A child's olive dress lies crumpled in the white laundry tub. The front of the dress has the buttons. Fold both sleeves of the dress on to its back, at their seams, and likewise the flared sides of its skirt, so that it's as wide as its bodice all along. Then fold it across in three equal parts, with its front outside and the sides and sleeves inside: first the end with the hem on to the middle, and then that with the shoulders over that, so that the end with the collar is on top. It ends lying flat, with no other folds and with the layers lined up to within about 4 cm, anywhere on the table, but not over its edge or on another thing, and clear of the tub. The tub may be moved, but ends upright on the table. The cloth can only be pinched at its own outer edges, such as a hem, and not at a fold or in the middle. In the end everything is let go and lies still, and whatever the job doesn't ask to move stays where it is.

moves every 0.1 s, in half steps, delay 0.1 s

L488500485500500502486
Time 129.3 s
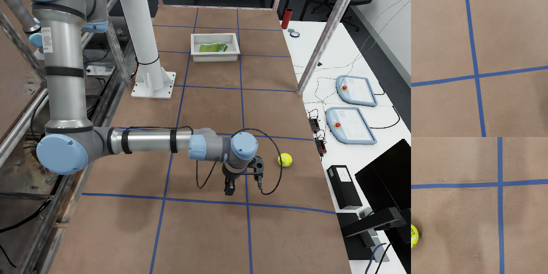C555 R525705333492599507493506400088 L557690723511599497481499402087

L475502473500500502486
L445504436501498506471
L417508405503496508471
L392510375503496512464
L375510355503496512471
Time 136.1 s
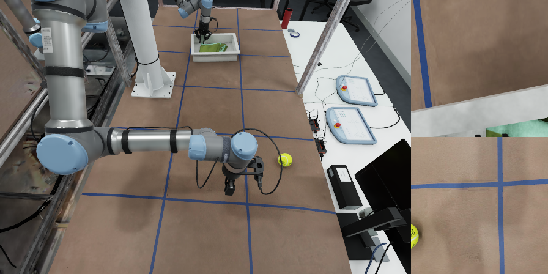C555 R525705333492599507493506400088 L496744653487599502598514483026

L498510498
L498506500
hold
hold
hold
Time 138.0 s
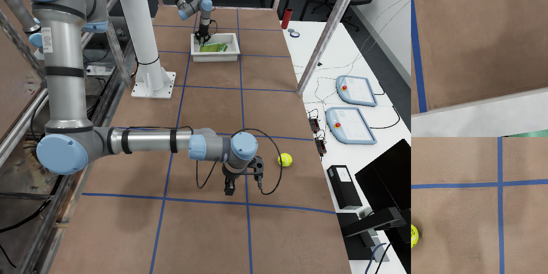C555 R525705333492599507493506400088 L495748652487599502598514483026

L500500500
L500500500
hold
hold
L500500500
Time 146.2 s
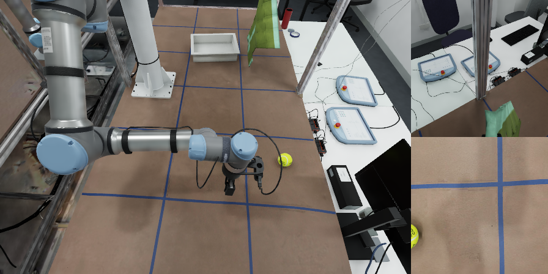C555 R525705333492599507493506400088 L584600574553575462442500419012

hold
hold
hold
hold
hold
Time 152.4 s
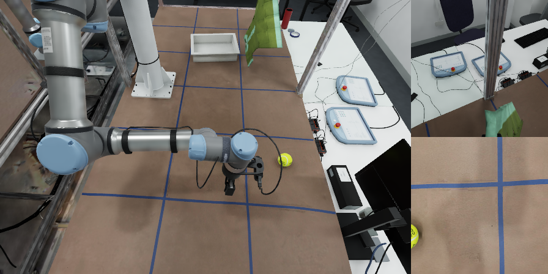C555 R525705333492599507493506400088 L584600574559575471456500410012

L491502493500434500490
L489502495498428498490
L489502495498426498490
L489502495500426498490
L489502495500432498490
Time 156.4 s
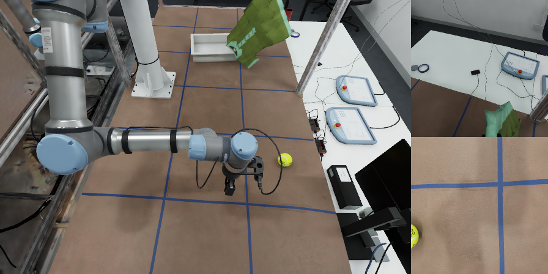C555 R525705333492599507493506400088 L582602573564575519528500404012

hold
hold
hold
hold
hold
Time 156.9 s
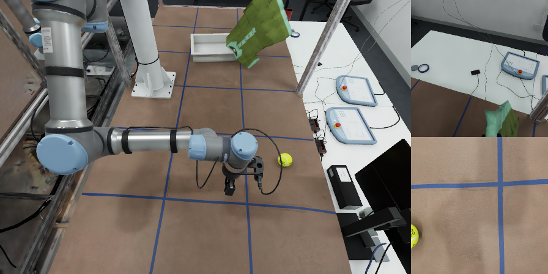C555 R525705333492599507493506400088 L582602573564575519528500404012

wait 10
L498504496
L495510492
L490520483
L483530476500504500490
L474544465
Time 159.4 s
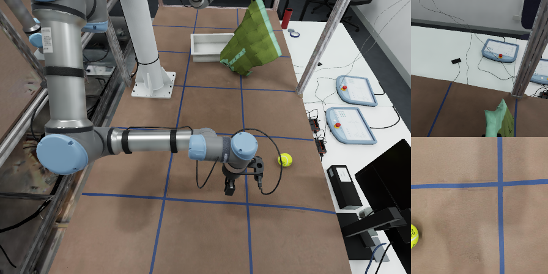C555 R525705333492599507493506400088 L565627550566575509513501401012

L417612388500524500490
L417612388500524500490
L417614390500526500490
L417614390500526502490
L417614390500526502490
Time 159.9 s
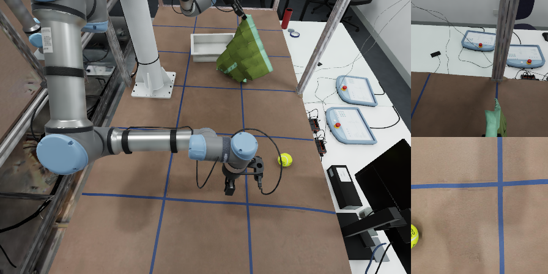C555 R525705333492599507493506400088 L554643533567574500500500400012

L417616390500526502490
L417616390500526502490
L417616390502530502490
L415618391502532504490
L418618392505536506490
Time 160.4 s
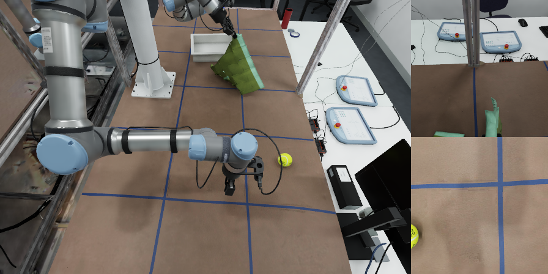C555 R525705333492599507493506400088 L542659516565575491486500401012

L418620392507540507490
L418620394509544509490
L418622394509548511490
L418624394511554513490
L418624396511558513490
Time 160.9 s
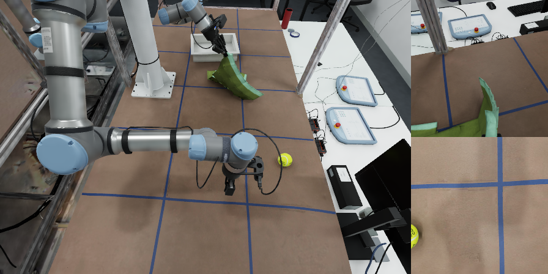C555 R525705333492599507493506400088 L530677500559578480464503407012

L418626396514562515490
L418626398516564516490
L418626398516566516490
L418622396516566518490
L418622396516568518490
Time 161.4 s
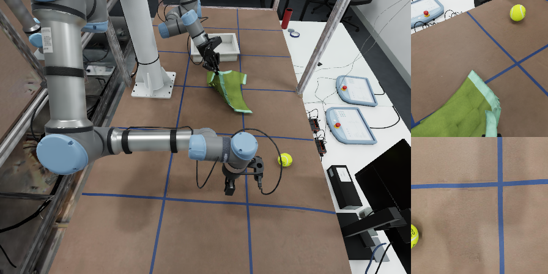C555 R525705333492599507493506400088 L519695485544584469436505423012

L416622397516568518490
L418620398520568518490
L419618400522568518490
L423614406526568517490
L426610412530568517490
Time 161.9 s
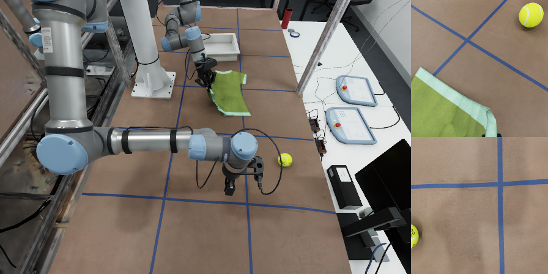C555 R525705333492599507493506400088 L506715468522592467411505454012

L430604417534568516490
L433598423536568514490
L440588432538564514490
L445580440538560512490
L454568451537554510490
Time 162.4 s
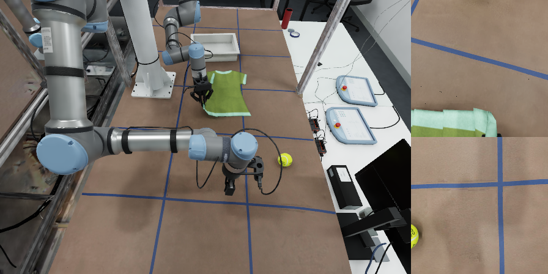C555 R525705333492599507493506400088 L498729458507597479401504484012

L459558460537550508490
L466546470533542506490
L471538475531536505490
L476528481525528503490
L480522486520522502490
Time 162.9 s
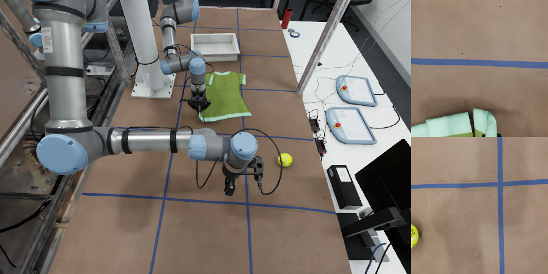C555 R525705333492599507493506400088 L494737453501600496400501507012

L485514490512516501490
L489508493508510501490
L491504495504506502490
L494502497
L494502499
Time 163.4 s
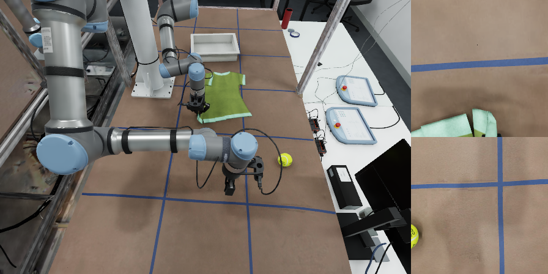C555 R525705333492599507493506400088 L493738452501600501401500514012

L494502499
L494502499
L494500499
L496500500
hold
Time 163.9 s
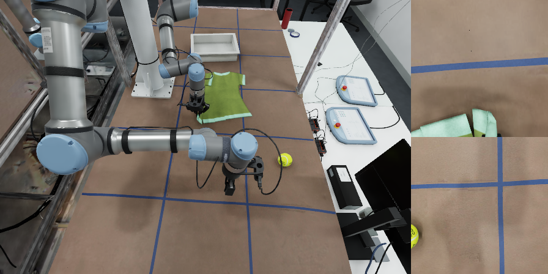C555 R525705333492599507493506400088 L492738451500600501401500514012

hold
hold
hold
L502502502
hold
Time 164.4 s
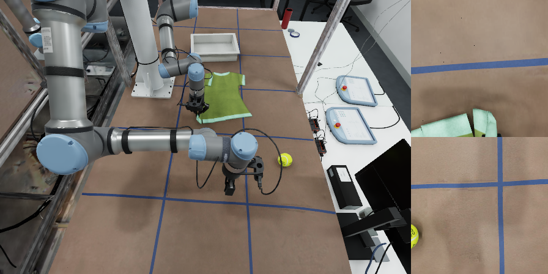C555 R525705333492599507493506400088 L492738451500600501401500514012

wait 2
L506500501496496498490
L512496503494492499490
L525492503486484498490
L537486506479476496490
L551486508475468495490
L561488509473462493490
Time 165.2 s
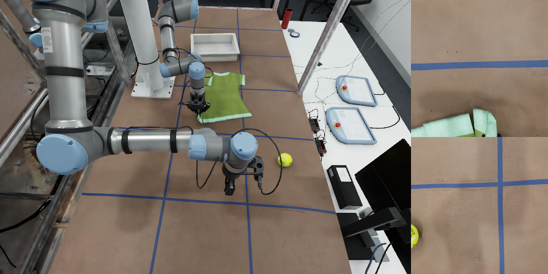C555 R525705333492599507493506400088 L495738452502600494400502505012

L569500508477460490490
L574510510483458488490
L569524508489462489490
L563532509495466491490
L551534508499472492490
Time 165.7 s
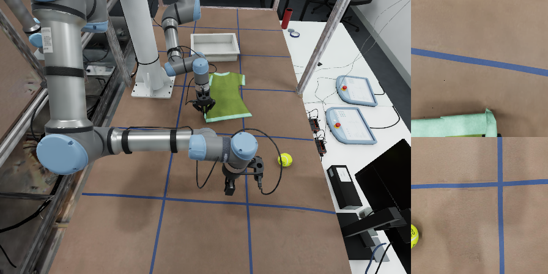C555 R525705333492599507493506400088 L504739453508599486401507486012

L539536510504478496490
L523530511504486498490
L512528515506492499490
L500500500500500500490
L500500500500500500490
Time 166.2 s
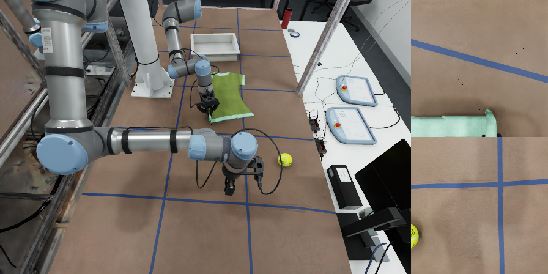C555 R525705333492599507493506400088 L509740452512598486403509478012

L498490500
L498480500
L498480500
L500482500
L500486498
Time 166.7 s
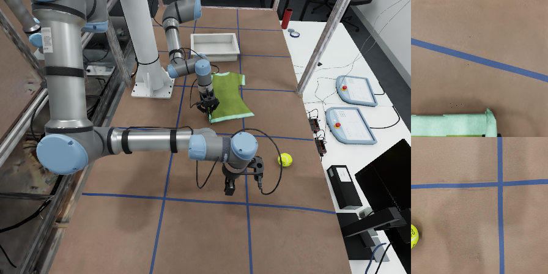C555 R525705333492599507493506400088 L509739452512598486403509478012

L502490498
L502494500
L502496500
L504496500
hold
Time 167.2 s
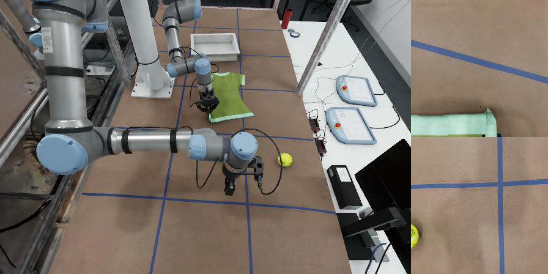C555 R525705333492599507493506400088 L509737452512598486403509478012

hold
hold
hold
hold
hold
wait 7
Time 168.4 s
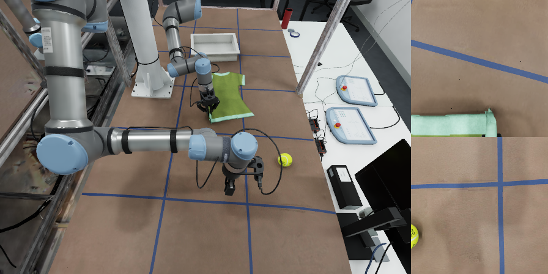C555 R525705333492599507493506400088 L509737452512598486403509478012

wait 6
L494500503500504500490
L488498503500506498490
L474496505502516496490
L463500512503522494490
L449500514503530494490
L441502517503534492490
L439504517503534492490
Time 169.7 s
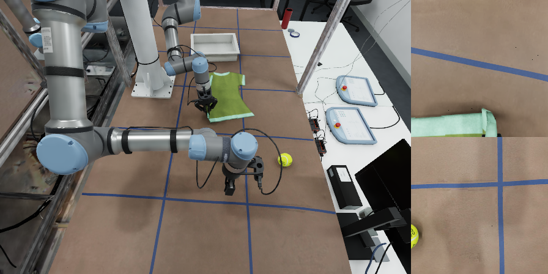C555 R525705333492599507493506400088 L504736453513598485401512490011

L437506517501534492490
L447508516501528494490
L457508513501522494490
L471506511502516496490
L481506508502510498490
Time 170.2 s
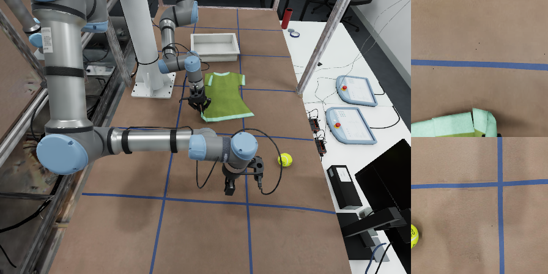C555 R525705333492599507493506400088 L497736454515598484401515503011

L489506507
L494506505
L496506504
L498506504
L498506504
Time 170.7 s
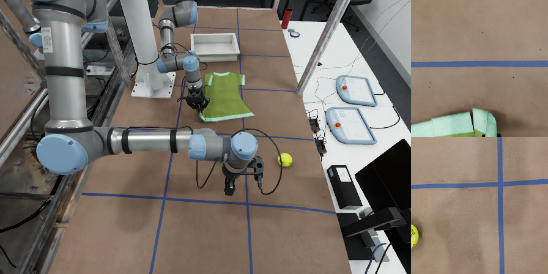C555 R525705333492599507493506400088 L496736454515598484401516505011

L498504504
hold
hold
hold
hold
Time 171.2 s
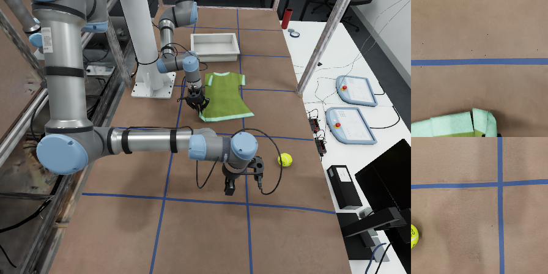C555 R525705333492599507493506400088 L496737455514598484401516505011

hold
L500498498500500500524
L500498498500500500524
L500498498500500500524
L500498498500500500524
L500498498500500500521
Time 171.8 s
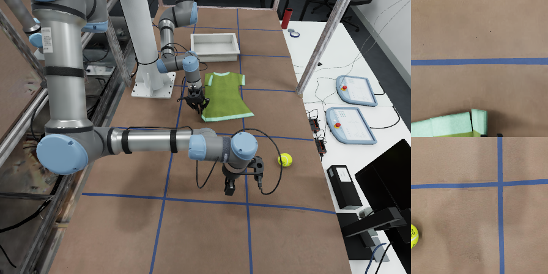C555 R525705333492599507493506400088 L496737455514598484401516505031

hold
hold
hold
hold
hold
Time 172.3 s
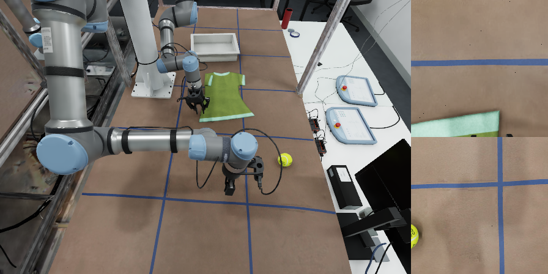C555 R525705333492599507493506400088 L496737455514598484401516505035

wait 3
R498500502 L502490502
R498500504 L504480504
R491506531500490498487 L521468524
R484510556500480498487 L537458542500500502500
R471518602500464496478 L569468581504500504500
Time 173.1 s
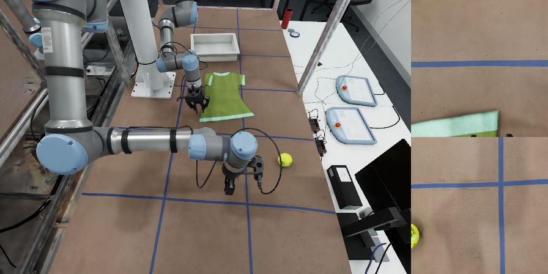C555 R525705335492599507495507400088 L496734456514598484401515505035

R459524637502452496478 L595476610504500504500
R450528667501440494477 L615488632507500505500
R444530685501434494481 L627496647507500505500
R441532696501430492478 L634500656509500507506
R440532702501428492481 L636502660509500507506
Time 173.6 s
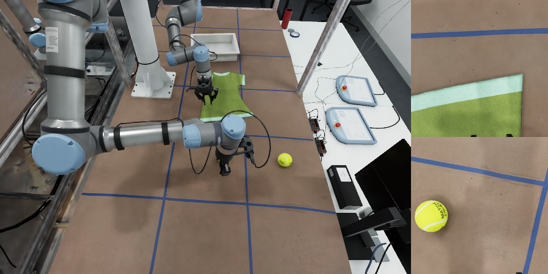C555 R518710360494600505527506404057 L513732475511599487401512506035

R440534706501428492483 L639504662509500507506
R438536706501428492487 L639504662509500507506
R438542706501428494493 L638506660509500507500
R438546704501430494500 L636506660507500507500
R440554702499430494500 L634508658507500507500
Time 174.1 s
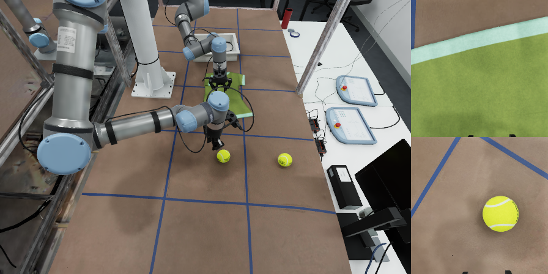C555 R510715388496600503557505418042 L531732496507599492401508507042

R440560700499430494500 L634510658507500505500
R442564700499430494500 L634512658507500505500
R442568700499430494500 L634512656507500505500
R442568700500430496500 L634512656507500507500
R442570702500432496500 L634514658509500507500
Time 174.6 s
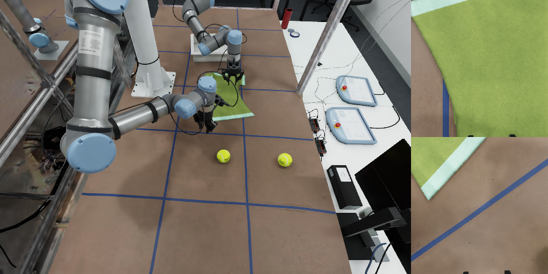C555 R501725418497600501583503444042 L550734519504600495400504507042

R443568695500434496500 L630514653509498507500
R444566687500436496500 L625514649509498507500
R453554656500446496500 L604512625507498505500
R462546625500456496500 L584510603504500504500
R475530583500470498500 L558506570
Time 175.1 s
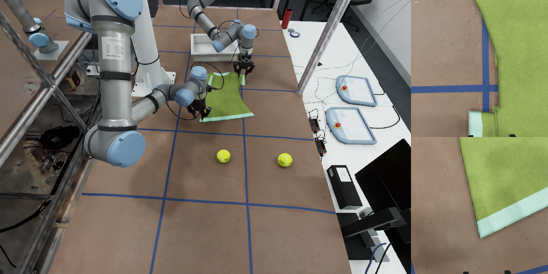C555 R493735446499600500597501475042 L569736540500600499400500507042

R483518550500482498500 L537504546
R491510527500490500500 L521502528
R495506513 L514500517
R499504506 L509500511
L507500507
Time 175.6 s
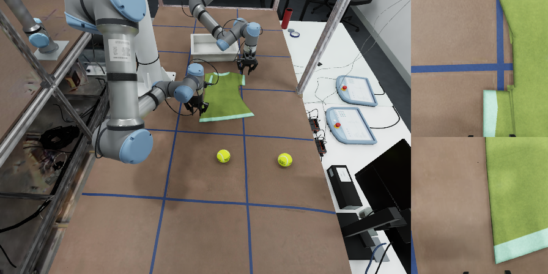C555 R491736451500600500598500481042 L572737544500600500400500507042

L503500506
hold
hold
hold
L498498496
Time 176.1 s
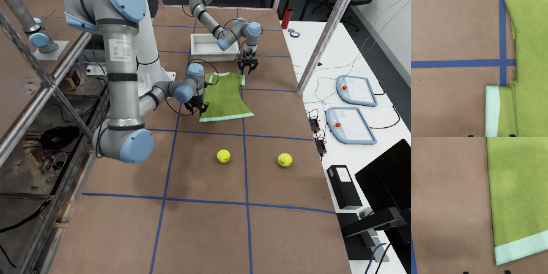C555 R491737451500600500598500481042 L573737546500600500400500507042

L498498496
L500498496
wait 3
R506508503 L500508496
R511516507500496498500 L500518496500502500500
R524534515498492498490 L499536494502506500491
R533550523498488498490 L497554492502508502491
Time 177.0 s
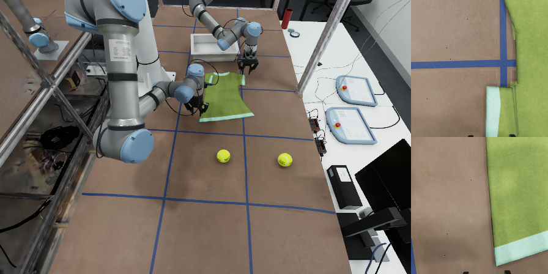C555 R492738452500600500598500482042 L573738545500600500400500507042

R533558525498488498486 L495562491502510502486
R531562523500488500486 L495564492500508502486
R522552518500492500493 L497554494500506500491
R513540511 L497542494500504500495
R507526507 L498528496
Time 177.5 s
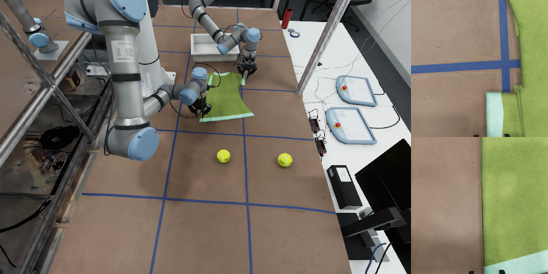C555 R496746454500600499599500487028 L573746544500600501401500511027

R502516504 L498518496
R500508504 L498510498
R500504502 L498506498
L498504498
L498504498
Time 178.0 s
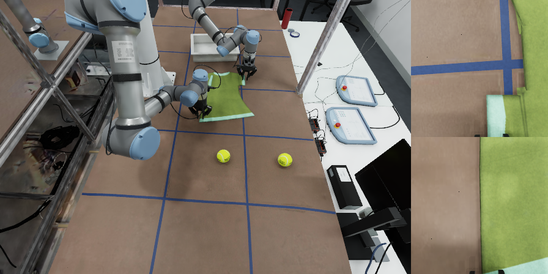C555 R497748455500600499599500487028 L573748544500600501401500511028

L498502498
hold
hold
hold
hold
R500502500 L500502500
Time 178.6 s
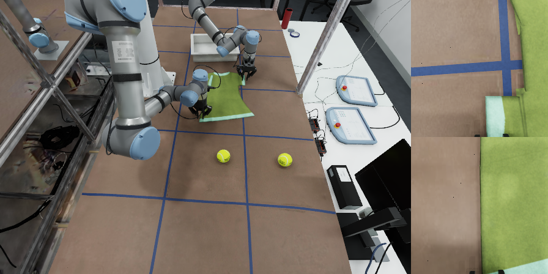C555 R497748455500600500599500488028 L572748544500600501401500512028

R500504500 L500504500
R500506500 L500506500
R500508500 L500506500
R500508500 L500508500
R500508500 L500508500
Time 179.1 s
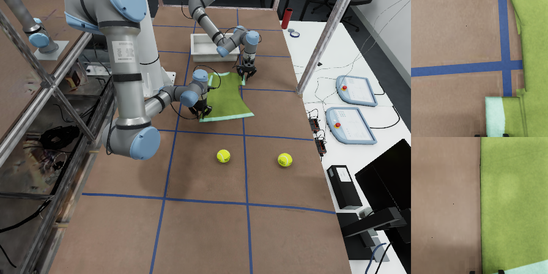C555 R497749455500600500599500488028 L572749544500600501401500512028

R500508500 L500508500
R500506500 L500508500
R500506500 L500508502
R500506500 L500506502
R500508500 L500506502
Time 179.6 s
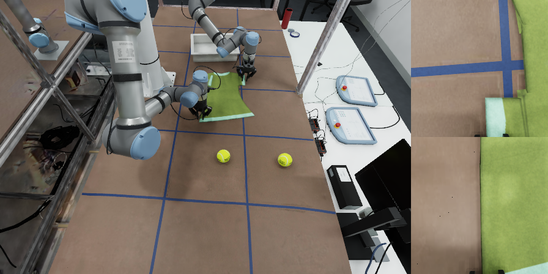C555 R497750455500600500599500488028 L572750544500600501401500512028

R500508500 L500508500
R500500500 L500500500
R500500500
R498498498
R498496498 L498496502
R498494498 L498494502
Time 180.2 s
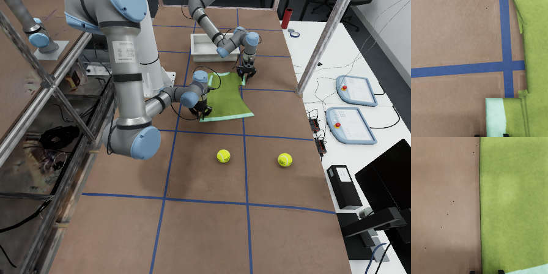C555 R497750455500600500599500488028 L572750544500600500401500512028

R498494498 L498494502
R500496498 L500498502
L500500504
R500498498500500500472 L500502504500500500472
R500498498500500500472 L500502504500500500472
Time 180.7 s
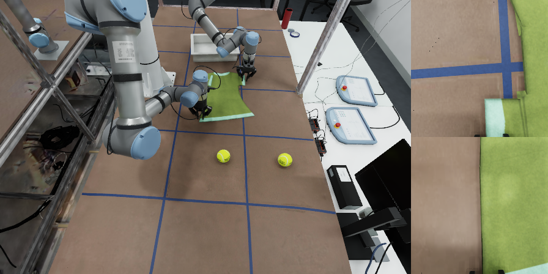C555 R497749455500600500599500488028 L572749543500600500401500512028

R500498498500500500472 L500502504500500500472
L500502504
R500500500500500500483 L500500502500500500481
R500500500500500500489 L500500502500500500488
R500502500500500500489 L500498500500500500488
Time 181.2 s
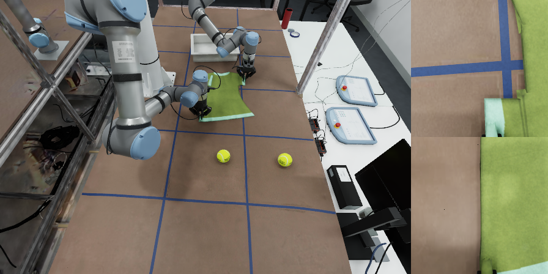C555 R497749455500600500599500488012 L572750544500600500401500512012

R500502500500500500489 L502498500500500500488
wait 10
R500492502 L500494500
R500484502 L500486500
R500466502500496500490 L498470500
R502450502500494502490 L498454500500498498490
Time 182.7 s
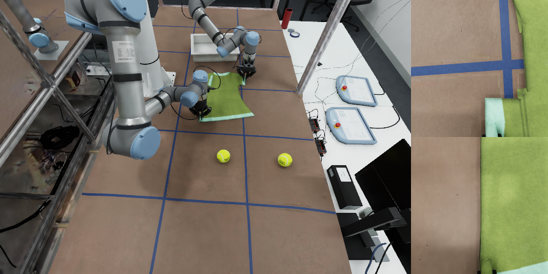C555 R497748455500600500599500488012 L572748544500600501401500512012

R510436501501492506490 L490442503499496494490
R516428500501490508490 L485434506499496492490
R530428503502486514490 L472434505498494486490
R543430505500484518490 L460438506500494482490
R555442506501484524490 L446450506499492476490
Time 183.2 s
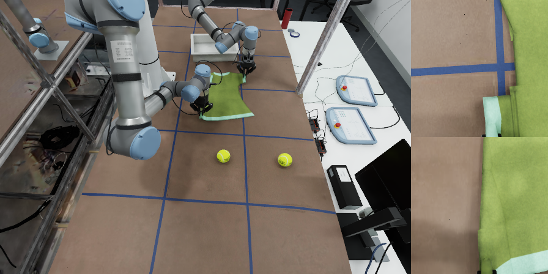C555 R500738455495600499600505494012 L570738544505600500401505509012

R565452507499482530490 L432462504499492472490
R573470506500482534490 L424478502498492466490
R579482507500482536490 L420490503498490464490
R581498507502482538490 L418504503496490462490
R581510507502480540490 L418516503496490460490
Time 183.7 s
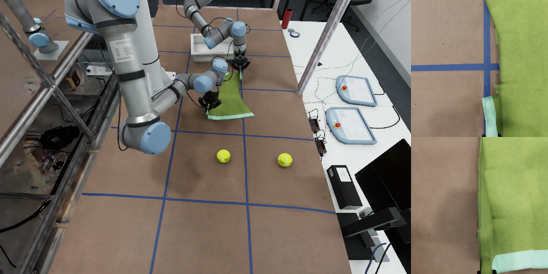C555 R510735456477597497597523504012 L560735544523597500403523505012

R577522508504480540490 L424526502496490460490
R571530506504482538490 L430534502496492462490
R557528506506484532490 L442534500495492470490
R545526505505488524490 L454530501495494476490
R528518503504492516490 L468522500496496484490
